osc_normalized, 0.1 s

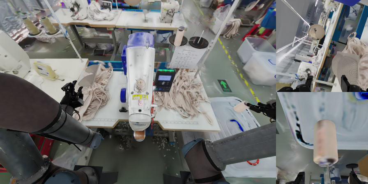R 504 -807 38, 81 9 -57, -10 99 1, 78. L 492 412 223, 99 7 -11, -8 -27 -96, 50. Camera 79 0 745, 58 4 -81, 5 -100 -2

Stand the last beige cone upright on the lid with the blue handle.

[0.008, 0.024, 0.018, -0.001, 0.000, 0.009, -0.76, 0.000, 0.000, 0.000, 0.000, 0.000, 0.000, -0.14]
